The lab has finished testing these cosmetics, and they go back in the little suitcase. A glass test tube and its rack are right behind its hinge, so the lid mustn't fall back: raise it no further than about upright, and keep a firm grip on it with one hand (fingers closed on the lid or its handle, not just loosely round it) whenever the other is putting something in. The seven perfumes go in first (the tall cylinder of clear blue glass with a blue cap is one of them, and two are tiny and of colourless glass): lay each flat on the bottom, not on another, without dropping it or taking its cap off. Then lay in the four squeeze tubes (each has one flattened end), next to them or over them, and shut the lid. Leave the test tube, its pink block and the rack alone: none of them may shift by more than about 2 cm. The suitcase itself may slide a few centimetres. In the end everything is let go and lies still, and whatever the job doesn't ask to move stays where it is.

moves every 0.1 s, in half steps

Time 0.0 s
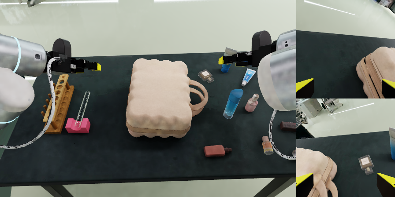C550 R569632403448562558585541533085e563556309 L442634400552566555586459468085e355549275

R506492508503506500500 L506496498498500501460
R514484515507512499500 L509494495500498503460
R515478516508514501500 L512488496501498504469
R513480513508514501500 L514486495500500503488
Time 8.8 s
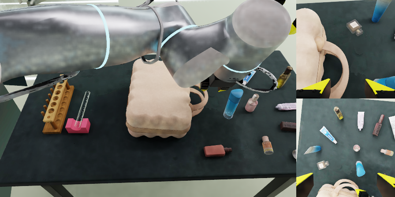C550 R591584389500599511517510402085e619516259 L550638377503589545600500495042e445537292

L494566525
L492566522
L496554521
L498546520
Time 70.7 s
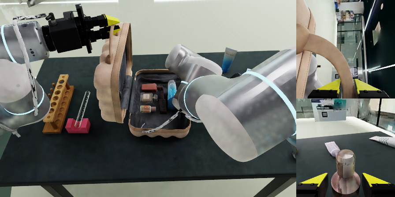C550 R599668383589541479476500403039e539559297 L476581388593502537503400498014e338609283

R502504499500500500460
R500502500500500500467
R500502500500500500466
R500502500500500500466
R500474500
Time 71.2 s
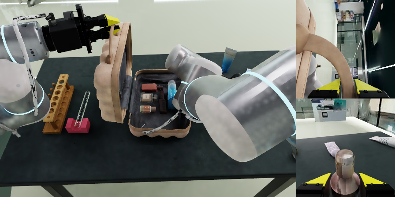C550 R599668383589541479477500403035e539560297 L476581388593502537503400498014e338609283

R500446500
R493408501490492510490
R486386501482486522490
R472378499481486528490
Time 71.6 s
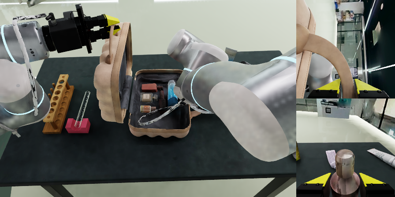C550 R598652382587545479483487402035e544548291 L476581388593502537503400498014e338609283

R460380498482486529490
R445388494479484529490
R434390493479484529490
R424398493482484529490
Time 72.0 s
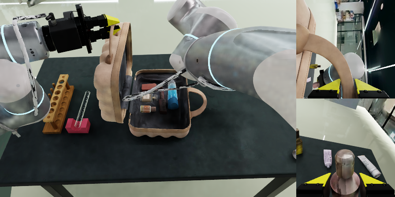C550 R591634380581555478495470405035e553536285 L476581388593502537503400498014e338609283

R418400492482482529490
R413406492480482530490
R407410491480482530490
R405414492480482530490
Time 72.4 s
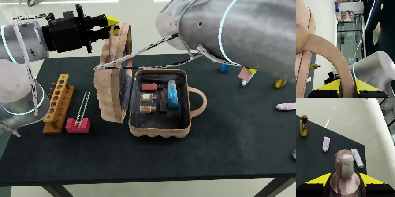C550 R574615376570567476515453413035e560529280 L476581388593502537503400498014e338609283

R403416489481482528490
R401420490481484528490
R400424489479484529490
R437454501491490517490
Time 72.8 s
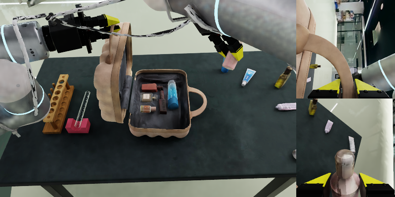C550 R557600373560575472533445423035e561530281 L476581388593502537503400498014e338609283

R472484509501496507490
R496502501
hold
hold
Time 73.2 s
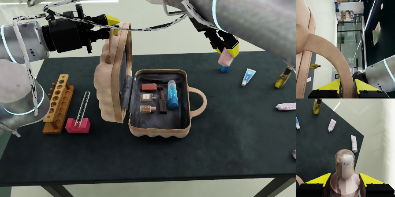C550 R555599373559576473534446423035e561531282 L476581388593502537503400498014e338609283

hold
R496512501497496502490e502502503
R484542505490486513490e507506512
R469582509480476526490e516512523
R457618503473468536490e524518534
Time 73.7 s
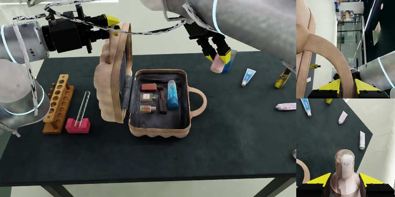C550 R550609375552581474552445434035e562532285 L476581388593502537503400498014e338609283

R446644499469460545490e533522543
R436656486466456551490e540526548
R426656474466456557490e542530551
R425646465470458559490e544532550
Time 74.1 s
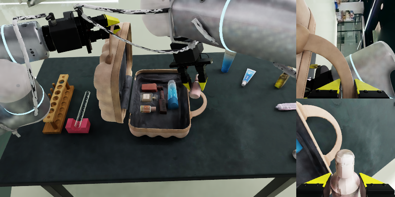C550 R535639373528591469587462469035e569537293 L476581388593502537503400498014e338609283

R424628460476462557490e546532546
R429606457479468552490e545530541
R437582461483474546490e538528536
R453560468490482536490e531522527
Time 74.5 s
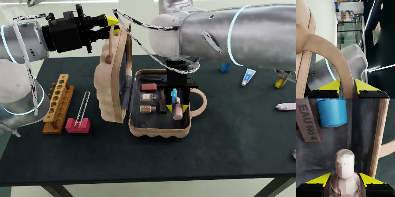C550 R521658366503592461600493493035e576542300 L476581388593502537503400498014e338609283

R474534480493490521490e521512514
R490512487496496508490e511506507
R496502498
hold
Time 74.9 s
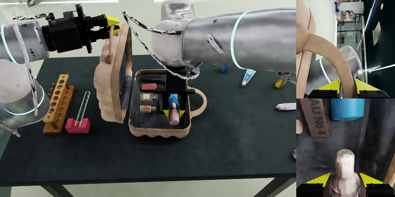C550 R518661364499591459600500496035e578544302 L476581388593502537503400498014e338609283

hold
hold
R501510502
R501522502
R503532500
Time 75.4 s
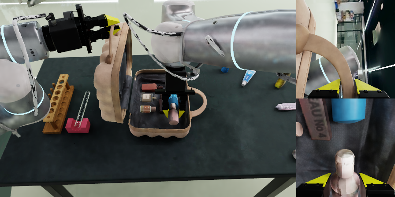C550 R518662365498592460600500496035e578544302 L476581388593502537503400498014e338609283

R503536498
R504534499
R503534500
R503534500
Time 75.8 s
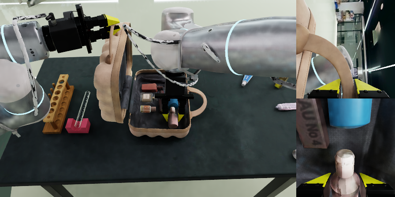C550 R518668365498592460600500496035e577546304 L476581388593502537503400498014e338609283

R504530499
R503518498499500498514
R503508500500502500506
hold
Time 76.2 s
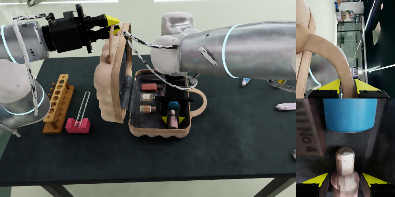C550 R518672365498592460600500496042e576548305 L476581388593502537503400498014e338609283

hold
hold
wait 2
R502474499
R500444500
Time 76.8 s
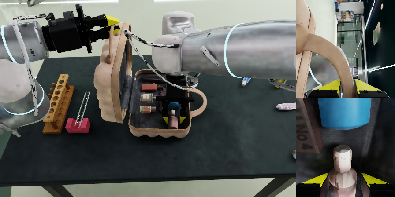C550 R519671364498591459600500495041e577547305 L476581388593502537503400498014e338609283

R501424524501514504500
R501416550501530512500
R513422569501536514500
R524432580500538513500
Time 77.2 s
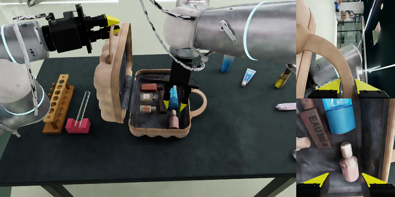C550 R519657370487590459598505479041e583544303 L476581388593502537503400498014e338609283

R525440584500538513526
R522444584500538513526
R516464553501522507516
R511486524502506503500
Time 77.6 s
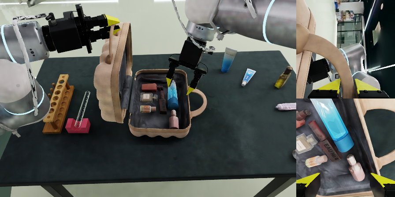C550 R523647384471589464590511457066e589546305 L476581388593502537503400498014e338609283

hold
hold
hold
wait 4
R509498508500508503500e512500499
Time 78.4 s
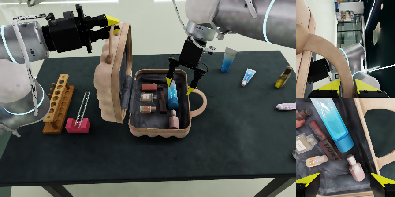C550 R523647384471589464589512457066e591546305 L476581388593502537503400498014e338609283

R536494530499526508500e542496498
R581488562498550517500e584494493
R642484592497576522500e626492483
R703484608494598528500e658492466
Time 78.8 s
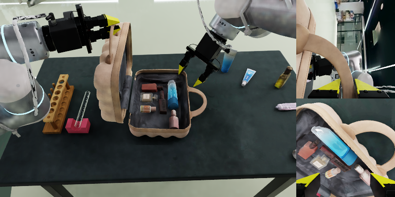C550 R536644398448583479564521426066e605545302 L476581388593502537503400498014e338609283

R756486605490612533500e676494447
R804492588487620535500e682498428
R709502541490572520500e616502448
R723508520487572523500e611504437
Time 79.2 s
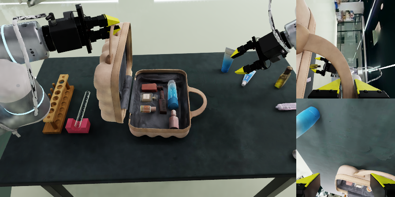C550 R582642414431571516499522402066e633544292 L476581388593502537503400498014e338609283

R753506514485594532500e617504419
R708512498489568521500e589504436
R724522476489566519500e583506428
R709516467487572525500e577504423
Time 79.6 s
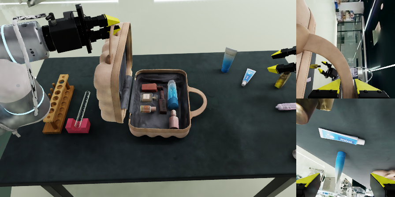C550 R621643415436562546448509415066e649545280 L476581388593502537503400498014e338609283

R714524450488568524500e574506420
R658522456493546513500e550506441
R568512473495520506500e524502472
R508502491
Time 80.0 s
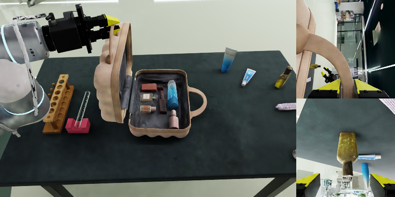C550 R647647409446559559426500432066e657546271 L476581388593502537503400498014e338609283

hold
hold
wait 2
R496510505
R492520509
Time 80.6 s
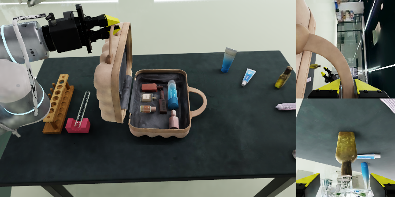C550 R646647409445559559426500432066e657546271 L476581388593502537503400498014e338609283

R490528510
R490532510
R491532512
R495524509
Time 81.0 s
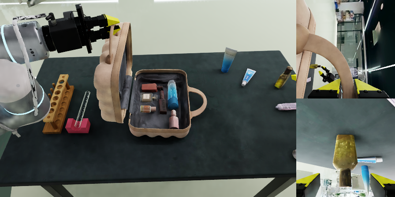C550 R643652411445559559426499432066e656548276 L476581388593502537503400498014e338609283

R495522509
R493524511
R491530512
R491532512
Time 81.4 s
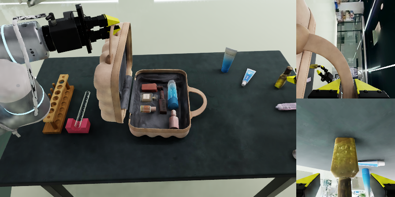C550 R641656413445559559426500432066e655549279 L476581388593502537503400498014e338609283

R495526509
R495526509
R493526511
R491530512
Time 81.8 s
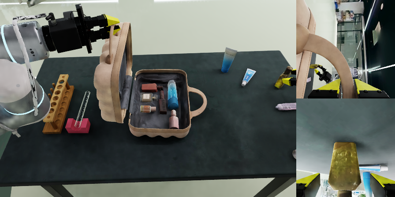C550 R640661415445559559426500432066e653552283 L476581388593502537503400498014e338609283

R493526511
R495526509
R494526512
R498518507500500500460
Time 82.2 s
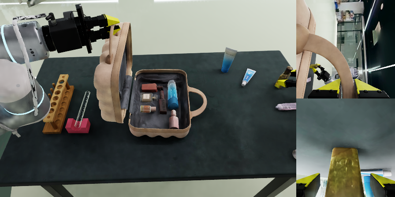C550 R638665417445559559426499432060e652554286 L476581388593502537503400498014e338609283

R500510503500500500460
R503504500502500499460
R503502500502500499460
R503502500500500500460
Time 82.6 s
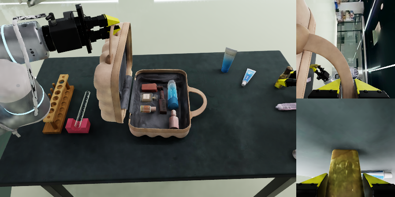C550 R638666417445559559427500432045e652554286 L476581388593502537503400498014e338609283

R503502500500500500460
R503474500
R501446502
R472416494509488493490
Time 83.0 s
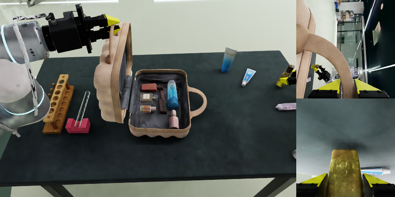C550 R638661416445560559427501431045e652552284 L476581388593502537503400498014e338609283

R443402486519476485490
R416406477521470484490
R405412472521470484490
R401416470521470484490
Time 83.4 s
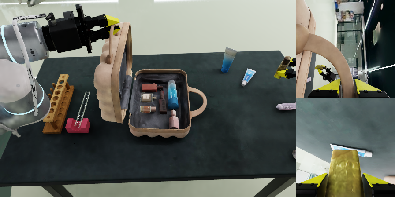C550 R627647412443560556441517421045e653545276 L476581388593502537503400498014e338609283

R397418468521468484490
R397420468522468486490
R399422467522470486490
R436450479514482492490
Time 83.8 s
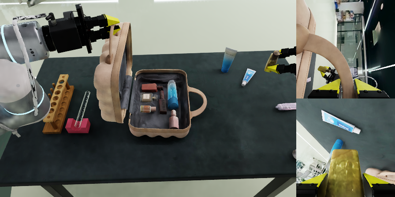C550 R608633406438559552462535414045e653540268 L476581388593502537503400498014e338609283

R468474492506492498490
R496492498
R503496500
hold
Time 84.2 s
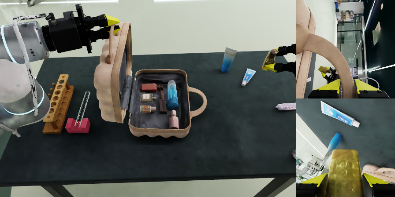C550 R605631405437559551464536414045e653540267 L476581388593502537503400498014e338609283

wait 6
R496500501e498500501
R488502501502496496490e495498504
R477504500508490491490e492498509
R462506499513484487490e487496513
R448508498513478485490e482496519
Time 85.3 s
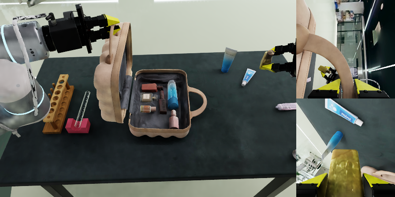C550 R603631406438559551471543414045e653539268 L476581388593502537503400498014e338609283

R436510496515474481490e477494523
R426510496520470477490e474494525
R417514494523464477490e469494529
R409516490524460476490e466494531
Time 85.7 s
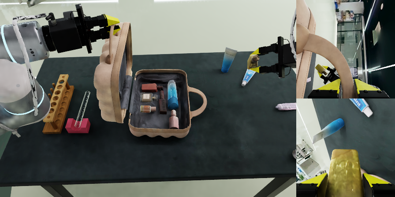C550 R589633405437562546501560420045e647538273 L476581388593502537503400498014e338609283

R406518489528458474490e462492532
R399518487531454471490e457492533
R393522482531452471490e453492534
R390524479532448470490e451492535
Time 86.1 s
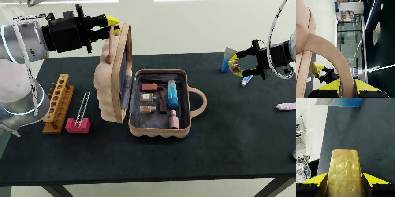C550 R574636403436565542534572439045e641537278 L476581388593502537503400498014e338609283

R386526474535444470490e449492535
R384526471536442472490e445492533
R385528465535442473490e443494531
R385528463536440472490e440494531
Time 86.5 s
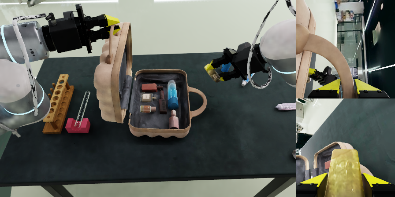C550 R552641398435569533569571487045e630536285 L476581388593502537503400498014e338609283

R387530459538440473490e439494529
R386532454536438475490e438494528
R391534451534438476490e438496525
R395532450534438479490e437496523
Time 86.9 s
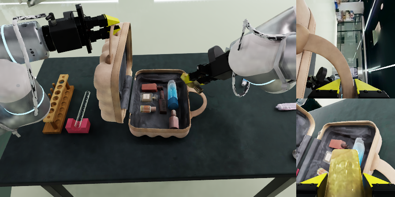C550 R533646391435572524575554538045e619535289 L476581388593502537503400498014e338609283

R401534448534438481490e438498521
R406532447534440481490e439498519
R411532447532442483490e441500515
R414534445528444484490e443500514
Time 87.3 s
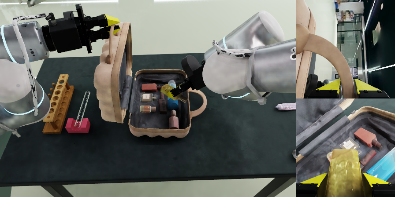C550 R516651382436576515555531578045e608534292 L476581388593502537503400498014e338609283

R423534446525448486490e446502512
R431530450524450489490e449502509
R438528452523454490490e453502508
R446526456520460490490e456502506
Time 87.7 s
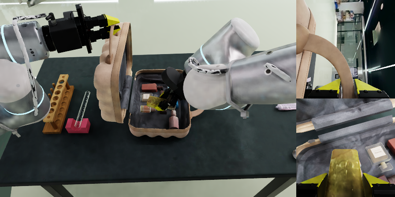C550 R504656374439579508526511596045e600535294 L476581388593502537503400498014e338609283

R453524458517464492490e462502504
R461522462514470495490e468502505
R468518472509476495490e475502504
R477514477506482495490e481502502
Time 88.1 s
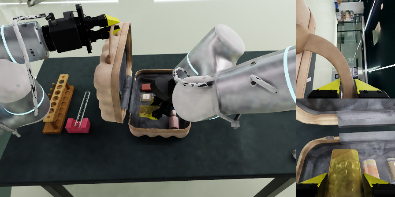C550 R498660368441581503507502600045e595535294 L476581388593502537503400498014e338609283

R485508487503490498490e488502501
R492504493e493500501
R496502495
hold
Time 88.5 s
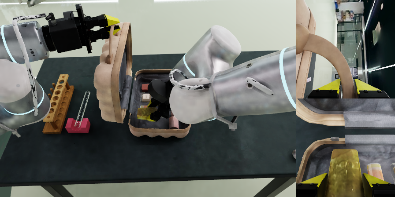C550 R496660366441581502504500600045e593535295 L476581388593502537503400498014e338609283

hold
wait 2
R500514500
R501526502
R503534500
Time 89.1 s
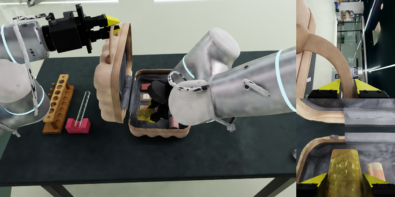C550 R496663367441581502504500600045e592536296 L476581388593502537503400498014e338609283

R502536499
R502534499
R502534499
R500534500
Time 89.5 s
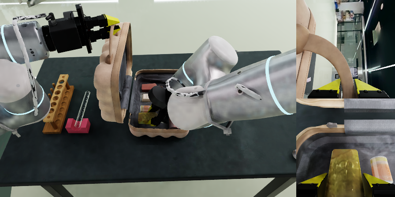C550 R497668367441581502504500600045e591538298 L476581388593502537503400498014e338609283

R499530498
R499518498500500500514
R499506498500500500506
hold
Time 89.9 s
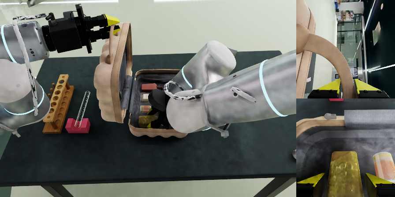C550 R496672367441581502504500600052e590540300 L476581388593502537503400498014e338609283

hold
hold
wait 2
R500472500
R500446500
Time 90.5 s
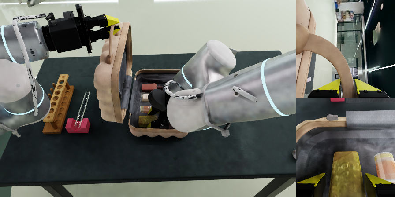C550 R497670366442581501504501600051e591539298 L476581388593502537503400498014e338609283

R521422507503496498500
R541416511506492495500
R563420517508494494500
R573428519508494494500
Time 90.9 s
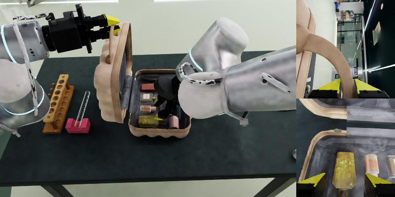C550 R503657367444583500499499600051e597532292 L476581388593502537503400498014e338609283

R579436517505492494500
R581438516505492494500
R551458514506498498500
R520478510
